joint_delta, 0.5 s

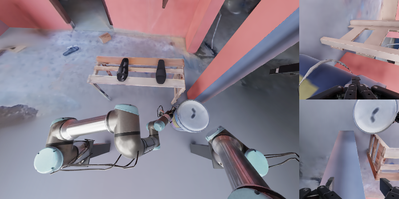R joints 45 -127 111 -95 -70 -41, 374 -561 843, 48 1 -88, 1 100 2, 86. L joints 7 -17 87 -211 -58 54, 372 -237 288, 61 -59 -53, 53 -20 83, 0. Camera 104 4 1178, 38 1 -92, 1 -100 -1

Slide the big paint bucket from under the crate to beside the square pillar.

R500500500500500500499 L549513445488388588499
